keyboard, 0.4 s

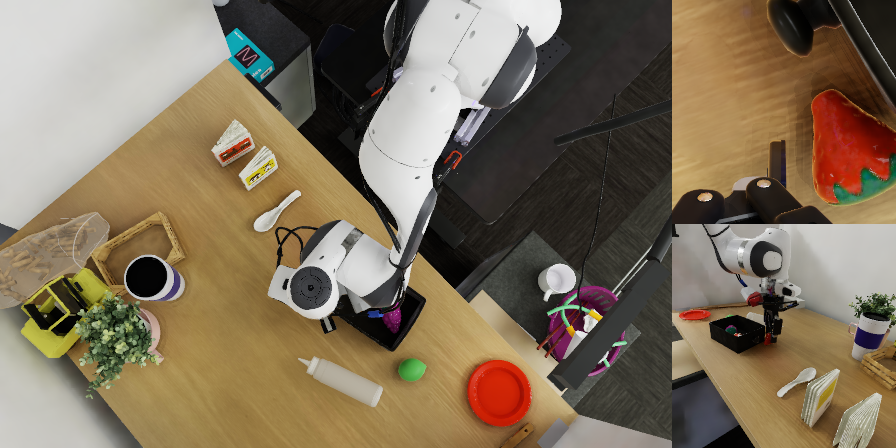R -37 1237 95, 1 100 1, 39 0 -92, 65. Camera 1474, 0 98 22, 100 0 0

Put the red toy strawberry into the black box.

> x53
